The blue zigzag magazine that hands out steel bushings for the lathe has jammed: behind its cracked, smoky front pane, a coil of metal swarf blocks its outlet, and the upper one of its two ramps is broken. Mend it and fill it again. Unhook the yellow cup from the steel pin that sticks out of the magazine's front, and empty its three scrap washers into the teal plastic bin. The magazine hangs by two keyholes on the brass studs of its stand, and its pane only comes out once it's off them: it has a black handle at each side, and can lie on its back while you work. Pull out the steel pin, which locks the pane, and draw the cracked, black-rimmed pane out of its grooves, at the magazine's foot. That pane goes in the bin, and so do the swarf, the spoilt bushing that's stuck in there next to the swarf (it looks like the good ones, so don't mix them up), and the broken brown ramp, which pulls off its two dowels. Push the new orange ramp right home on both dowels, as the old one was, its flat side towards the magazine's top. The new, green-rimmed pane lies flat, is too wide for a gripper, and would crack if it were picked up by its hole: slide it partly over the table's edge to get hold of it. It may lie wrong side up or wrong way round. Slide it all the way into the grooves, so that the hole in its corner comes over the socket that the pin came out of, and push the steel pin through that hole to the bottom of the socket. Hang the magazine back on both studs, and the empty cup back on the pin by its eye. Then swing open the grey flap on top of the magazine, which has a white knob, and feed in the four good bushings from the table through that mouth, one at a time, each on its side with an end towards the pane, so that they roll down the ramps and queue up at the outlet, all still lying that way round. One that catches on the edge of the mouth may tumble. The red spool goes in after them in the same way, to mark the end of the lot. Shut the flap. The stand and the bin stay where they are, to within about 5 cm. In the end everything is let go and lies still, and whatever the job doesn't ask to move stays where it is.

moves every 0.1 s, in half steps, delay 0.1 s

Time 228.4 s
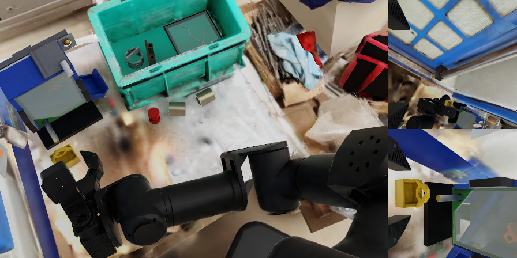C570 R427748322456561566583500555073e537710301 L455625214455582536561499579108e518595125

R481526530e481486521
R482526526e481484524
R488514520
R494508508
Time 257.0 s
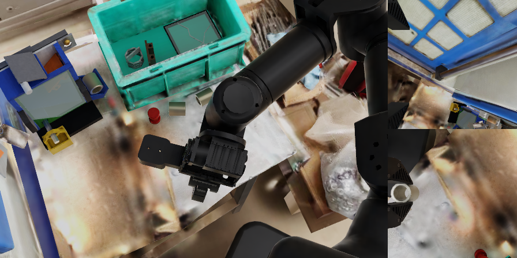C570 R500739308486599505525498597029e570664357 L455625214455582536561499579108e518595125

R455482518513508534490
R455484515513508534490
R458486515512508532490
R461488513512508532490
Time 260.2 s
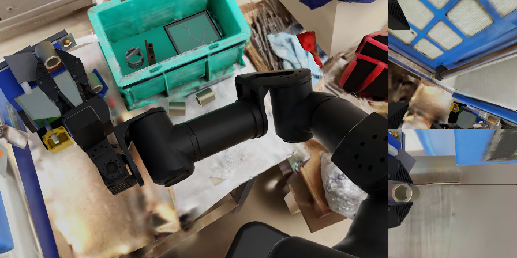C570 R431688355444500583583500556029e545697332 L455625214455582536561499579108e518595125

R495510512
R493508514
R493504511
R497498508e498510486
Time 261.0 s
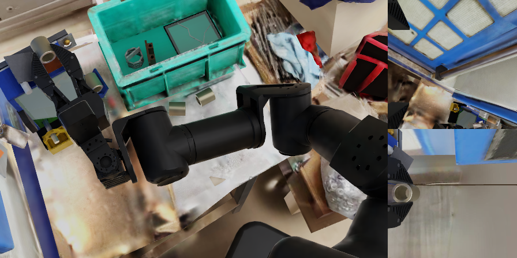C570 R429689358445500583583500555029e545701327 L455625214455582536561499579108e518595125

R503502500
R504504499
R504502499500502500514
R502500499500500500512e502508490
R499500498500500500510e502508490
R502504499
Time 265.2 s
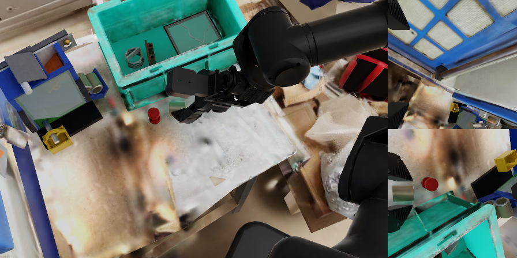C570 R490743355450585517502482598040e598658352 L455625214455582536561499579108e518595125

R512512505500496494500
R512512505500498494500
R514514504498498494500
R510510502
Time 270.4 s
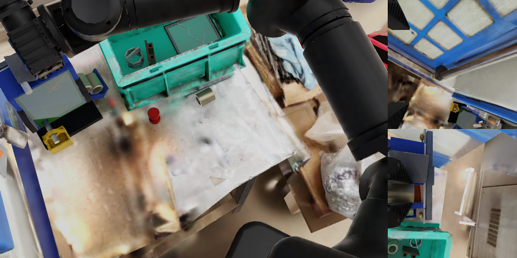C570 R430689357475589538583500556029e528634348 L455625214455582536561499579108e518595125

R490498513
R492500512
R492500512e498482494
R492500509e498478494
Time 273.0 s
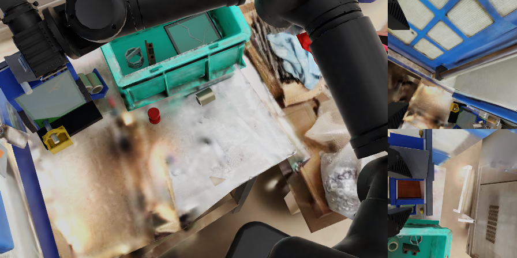C570 R434689355475589539584500554051e531629349 L455625214455582536561499579108e518595125

R534516487e529488512
R550532497e545490519
R564542501
R538528499
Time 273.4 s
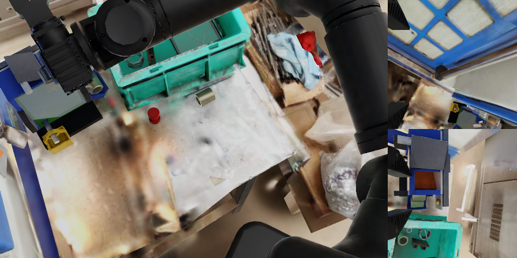C570 R443693352475589539584500554054e538629353 L455625214455582536561499579108e518595125

R538530499
R548540501
R561554503e547504515
R540536500e528492508
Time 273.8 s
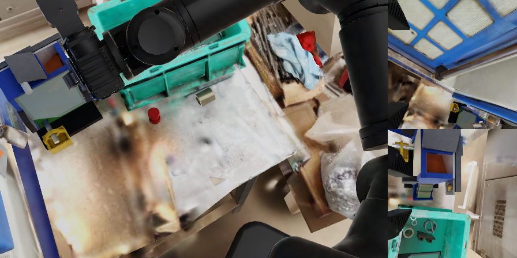C570 R451699353474588539584500555054e546631356 L455625214455582536561499579108e518595125

R541530505
R548536504
R561550503
R540536500
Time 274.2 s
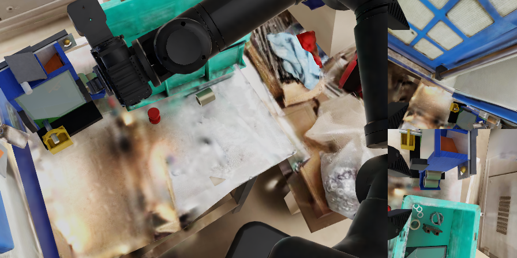C570 R462707354474588539584500555054e555633358 L455625214455582536561499579108e518595125

R540536500
R548542504500502500500e536508506
R562554505e544512505
R538530502
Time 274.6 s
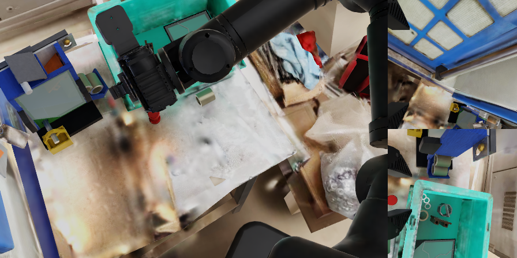C570 R471715355475588540584500554054e562636359 L455625214455582536561499579108e518595125

R538530502
R546538505
R562554505
R541536502
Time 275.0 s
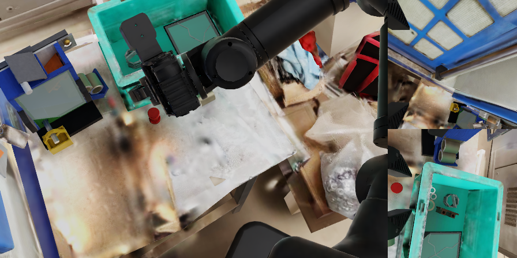C570 R480722357474588540584500554054e570639360 L455625214455582536561499579108e518595125

R541536502499502498500
R546542505
R562554505
R541536502
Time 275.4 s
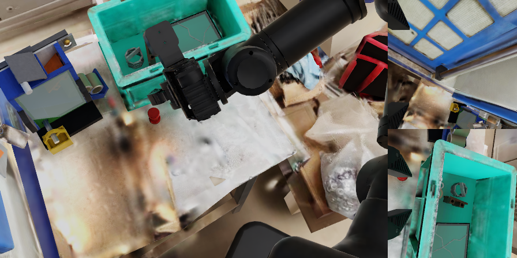C570 R487728358475588540585500553054e577643360 L455625214455582536561499579108e518595125

R541536502499502498500
R548542504
R559550505
R543536500
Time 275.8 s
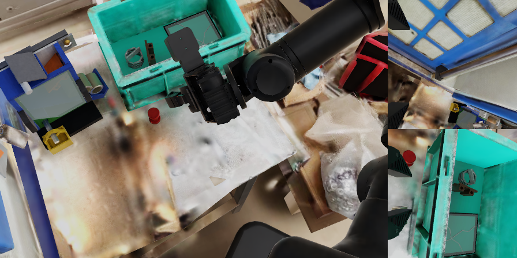C570 R497737360475588541585500552054e586647358 L455625214455582536561499579108e518595125

R534530500502500499500
R530526501
R531528500
R526522499499502498500
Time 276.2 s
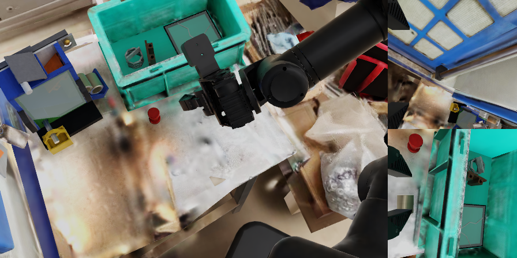C570 R502741361475587542585500552054e591648356 L455625214455582536561499579108e518595125

R521518497
R516514497
R514514498
R513512500
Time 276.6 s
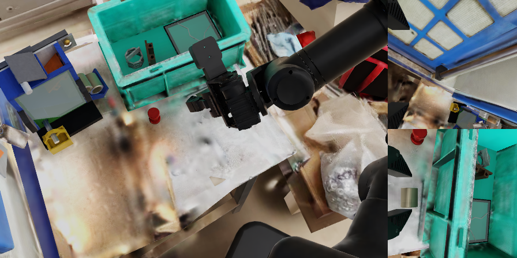C570 R505744361476588542586500551054e593649356 L455625214455582536561499579108e518595125

R513512500
R513512500
R513510500
R507506499
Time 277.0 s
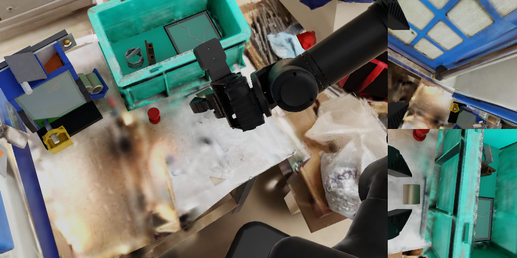C570 R507746361476588541586500551054e595650355 L455625214455582536561499579108e518595125

R504504499
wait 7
R494518508
R489534515
R489542518
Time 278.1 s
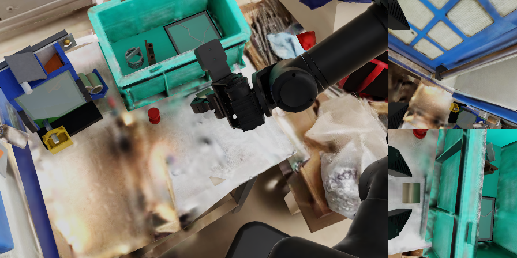C570 R507749362475588541586500551054e593650355 L455625214455582536561499579108e518595125

R489544518
R495530512
R500514506
R500504500500500500460
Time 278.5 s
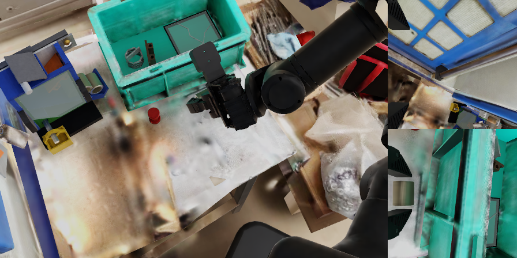C570 R505755365476588541586500551054e587650357 L455625214455582536561499579108e518595125

R499500498498500501460
R499500498498500501460
R500500500500500500462
R500500500500500500462
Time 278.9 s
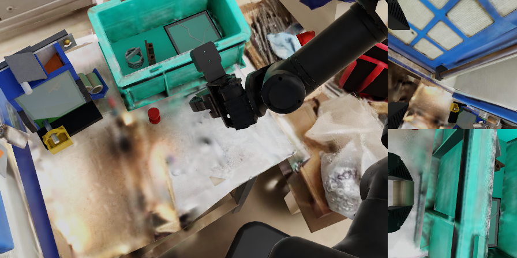C570 R505756365475588541586500551039e589650357 L455625214455582536561499579108e518595125

R500500500500500500462
R507458481
R514418461501498502490
R479402466499482511490
R453410479497470515490
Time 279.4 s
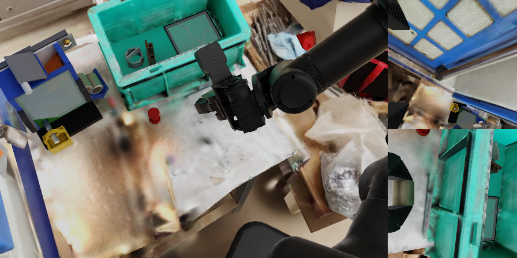C570 R508747360475588540584499554039e595650355 L455625214455582536561499579108e518595125

R445418497499468517490
R442426500499468517490
R443428504500468516490
R443430507502466517490
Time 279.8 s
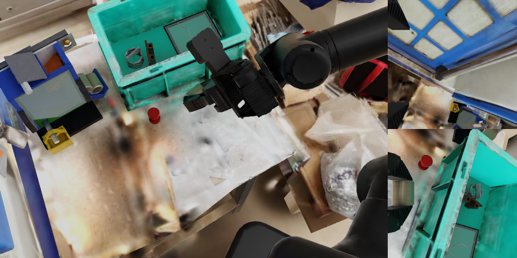C570 R498733357458586529568509573039e605651350 L455625214455582536561499579108e518595125

R444430506500466516490
R446430507500468516490
R443428507500468516490
R443430507502466514490
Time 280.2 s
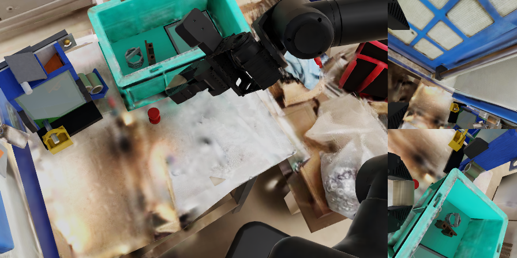C570 R486719356442581512542517589039e605650350 L455625214455582536561499579108e518595125

R439432505503466516490
R439434505503466516490
R437438504503466513490
R436438505505466512490
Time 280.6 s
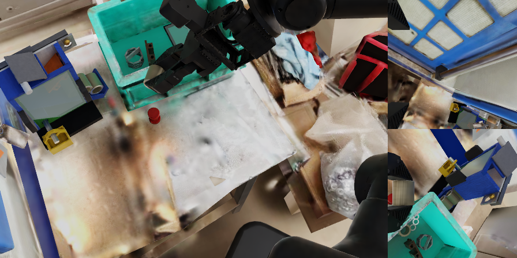C570 R476709355434575498519519596039e600647353 L455625214455582536561499579108e518595125

R433440505506466513490
R431442506506466513490
R427446504508466512490
R423446505508466512490
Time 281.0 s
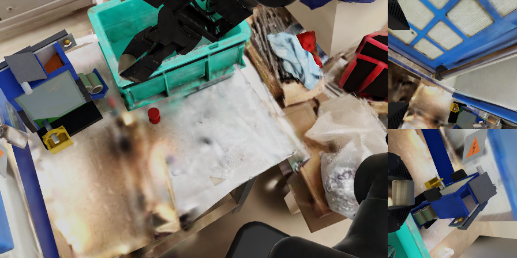C570 R464699355431570482492517598039e590642357 L455625214455582536561499579108e518595125

R425452504509468511490
R429460506511470509490
R449474502507480508490
R450476503507480508490
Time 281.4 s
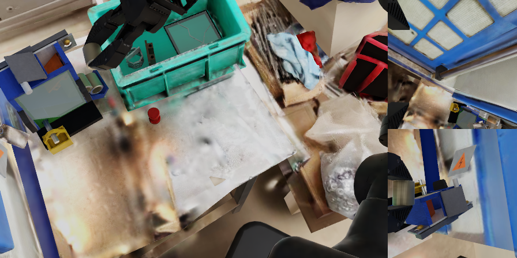C570 R450691356432567471469510595039e577636359 L455625214455582536561499579108e518595125

R442472503508472506490
R449474502508480506490
R452484502505484506490
R453490503505482506490
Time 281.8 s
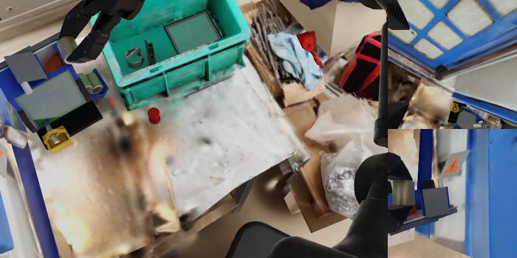C570 R440686356434565463454504589039e566633359 L455625214455582536561499579108e518595125

R453490503507484505490
R464492502504488502490
R474502501501494502490
R481510503
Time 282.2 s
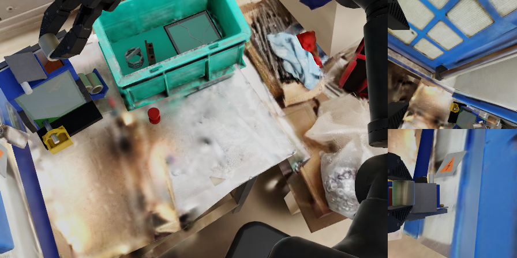C570 R432685357437565459445500584039e557631358 L455625214455582536561499579108e518595125

R487514503
R487508500
R487506498
R487506498
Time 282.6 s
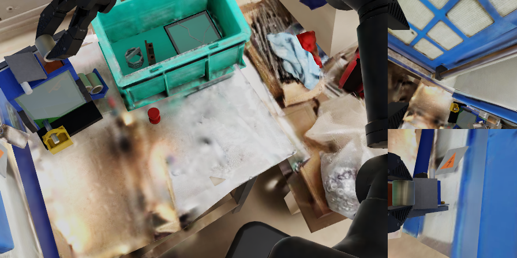C570 R430688358437565459445500584039e554632358 L455625214455582536561499579108e518595125

R487506500
R489504499
R493500498
R495496497
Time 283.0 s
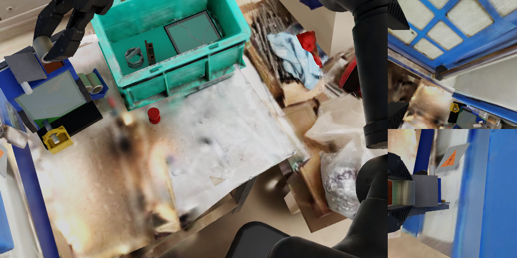C570 R429690358437565459445500584039e552633358 L455625214455582536561499579108e518595125

R496496498
R496496495
R497494497
R497494497
R497494497
R496494495
R496494495
R497496497
R497496497
R497496497
R497496497
R495496494
R495498491
R498500491501498502514
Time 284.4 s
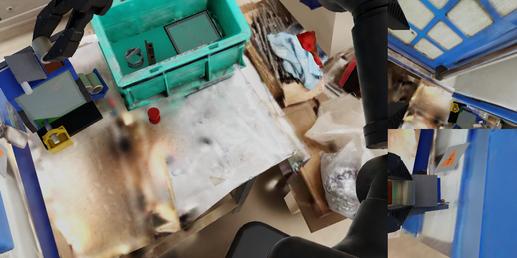C570 R428690358436565458445500584039e552633358 L455625214455582536561499579108e518595125

R499498496501498502512
R500500500500500500510
hold
hold
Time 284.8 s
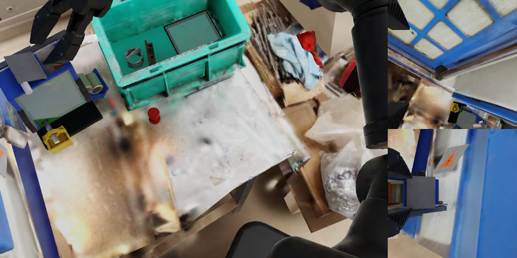C570 R428689357436565458445500583049e552633358 L455625214455582536561499579108e518595125

hold
hold
R526486496500506497500
R552472490498510494500
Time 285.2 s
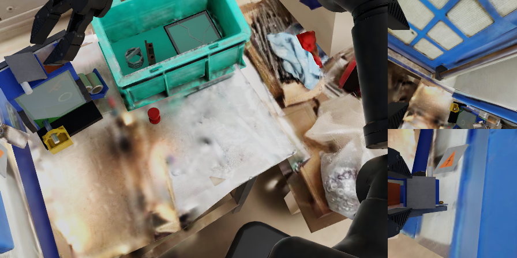C570 R430689357436566460447500585050e555632358 L455625214455582536561499579108e518595125

R552466487499508496500
R548502485499514493500
R547534481498520489500
R548548480497520487500
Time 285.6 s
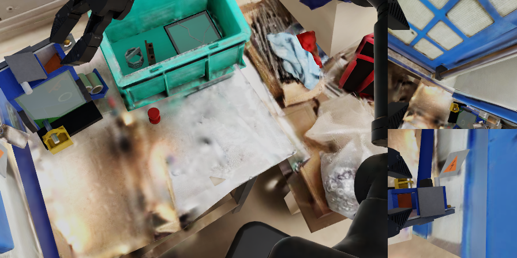C570 R439688355436568465455504589050e564631359 L455625214455582536561499579108e518595125

R547546478497520487494
R550548478495522485494
R547546478497520487495
R547548481497520487500
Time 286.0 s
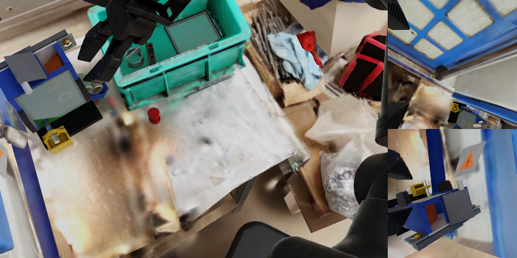C570 R449699351438574475473510596045e571634359 L455625214455582536561499579108e518595125

R550552481495520485500
R547552481495520485500
R547554484497520484500
R548558485498520483500
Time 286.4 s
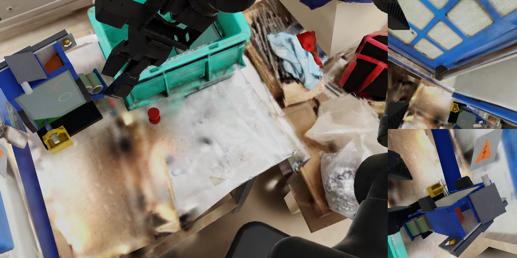C570 R457708349442579482488514598044e575636359 L455625214455582536561499579108e518595125

R544556486500518484500
R543558489501518483500
R544562494502520480500
R539558493500518482500
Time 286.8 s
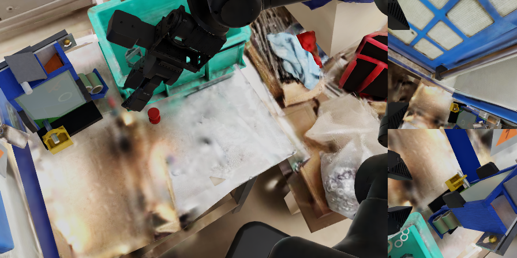C570 R466719348450586491505513599044e576638360 L455625214455582536561499579108e518595125

R534560500504516480500
R531560505506514479500
R528556505504512480500
R515534505504508489500
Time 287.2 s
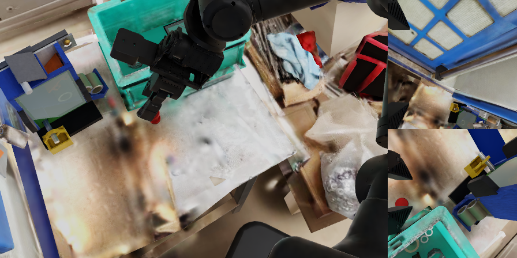C570 R473730348461592499518509598044e573639360 L455625214455582536561499579108e518595125

R512528505504506489500
R512530508504506489500
R512530505502506490500
R512524505503506492500
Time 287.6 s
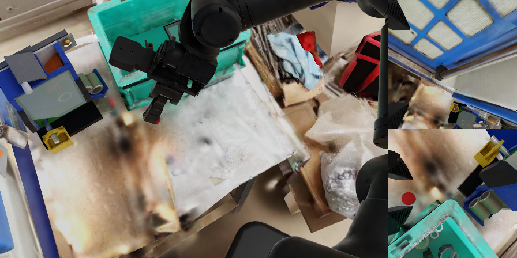C570 R476736349468595503524505597044e568639360 L455625214455582536561499579108e518595125

R510520505502504493500
R505518503500502494500
R505516503503502495500
R505514503503502495500
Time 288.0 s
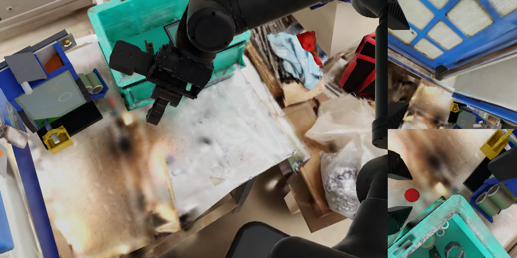C570 R477739350473596505527502596044e566639360 L455625214455582536561499579108e518595125

R507514502500504494500
R507514505
R504508502
R503504500
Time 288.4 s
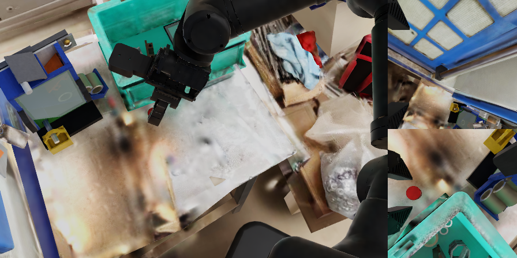C570 R478741351476597506528501596044e564639360 L455625214455582536561499579108e518595125

hold
hold
R496522501
R491540502
R493550501
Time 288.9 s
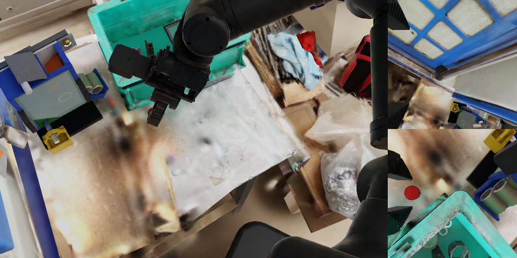C570 R477745351475597507529501596044e562640360 L455625214455582536561499579108e518595125

R491550502
R496534501
R500516500
R500504500502500499460
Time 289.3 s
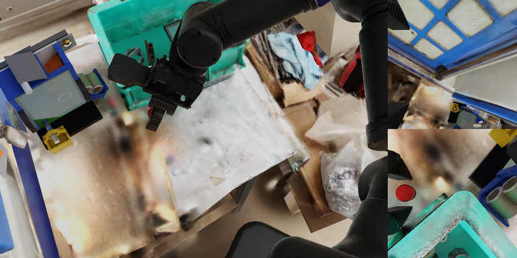C570 R476752351476597507529501596044e559642359 L455625214455582536561499579108e518595125

R500502500502500499460
R500502500500500500466
R500502500500500500473
R500502500500500500473
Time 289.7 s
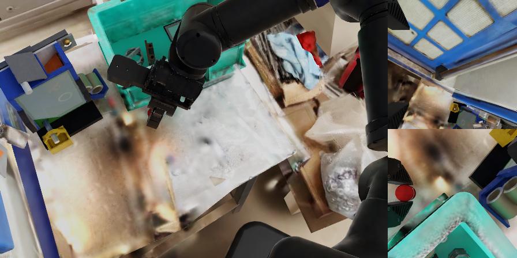C570 R476752351476597507529500596028e559642360 L455625214455582536561499579108e518595125

R500502500500500500473
R508456488501500502490
R515410474502500506490
R487414472508502522490
R465442477516504534490
R467468473517504535490
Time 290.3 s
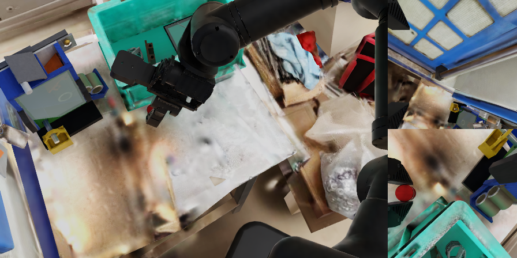C570 R475738348464592515531496595028e568641360 L455625214455582536561499579108e518595125

R468478472516504534490
R469484474515504532490
R471486472515504532490
R472486474516504531490
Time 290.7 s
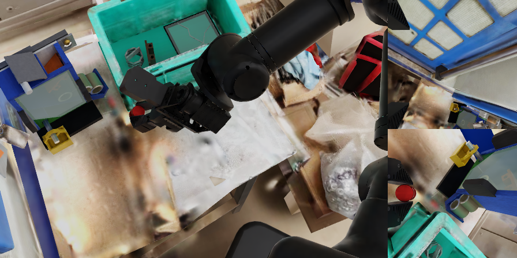C570 R467733345445579527536493593028e571645360 L455625214455582536561499579108e518595125

R472488471516504531490
R470488471515502532490
R472490471516502531490
R474490475516504531490
